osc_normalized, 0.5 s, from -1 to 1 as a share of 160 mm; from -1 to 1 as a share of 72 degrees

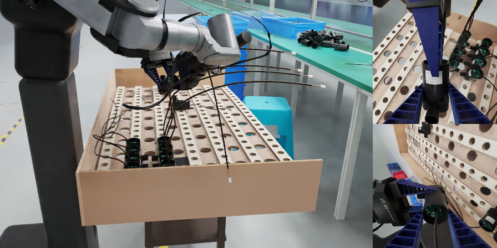R 328 -21 258, -37 74 -55, 10 -56 -82, 43. L 314 9 239, 33 -62 -71, -89 -46 0, 45. Camera 240 -1157 558, 11 92 -37, 99 -12 0

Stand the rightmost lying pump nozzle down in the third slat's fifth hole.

[0.010, -0.024, 0.021, -0.002, 0.005, -0.001, 1.00, -0.016, 0.032, 0.041, 0.000, 0.000, 0.000, -0.50]
